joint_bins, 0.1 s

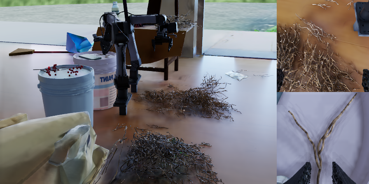R joints 117 90 101 -93 -11 -54, -159 13 342, -24 2 -97, 14 99 -1, 28. L joints -5 78 80 -86 47 81, 213 83 354, 1 -73 -68, -100 -1 1, 93. Camera 388 -2210 820, -14 94 -32, 99 14 -1

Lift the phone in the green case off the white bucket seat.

128 127 129 128 128 128 77 128 128 128 128 128 128 254
